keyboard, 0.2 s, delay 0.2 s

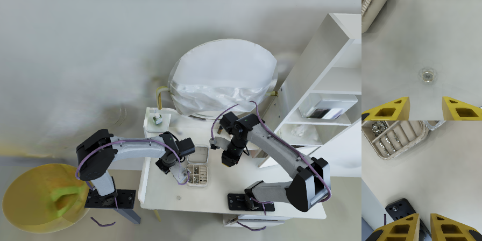R 218 766 320, -14 97 -18, 51 22 83, 10. L -32 844 331, -3 99 12, -71 7 -70, 30. Camera 896, 2 82 57, 100 -3 0

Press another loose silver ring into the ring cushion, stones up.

L> f6 w3 q1
